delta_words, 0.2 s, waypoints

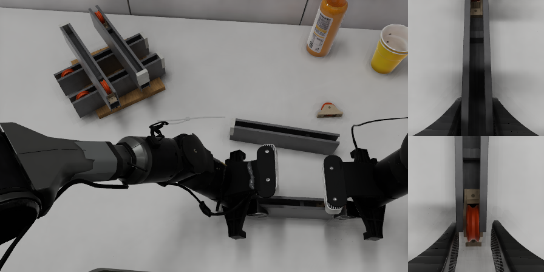R 235 646 208, -24 97 0, 4 1 100, 27. L 98 656 212, 62 79 -4, -5 -2 -100, 21. Camera 687, 0 88 47, 100 0 0

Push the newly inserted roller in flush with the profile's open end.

R right 25 down 3 near 3 tipaway 0 open 1 L up 1 near 1 cw 1 close 21
